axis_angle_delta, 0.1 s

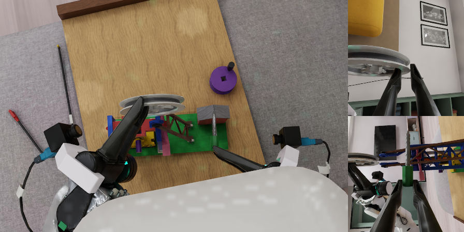R 210 -65 182, 62 78 -6, -6 -3 -100, 12. L 272 36 329, 70 -68 21, 0 29 96, 11. Camera 163 17 781, 19 -4 -98, -20 -98 0

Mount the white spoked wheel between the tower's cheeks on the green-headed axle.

right position: -0.4 1.0 0.5; rotation: 0.90 -0.38 0.18 2.8; gripper: 0.0
left position: 0.1 0.0 -0.2; rotation: -0.71 0.51 -0.49 2.0; gripper: 0.0
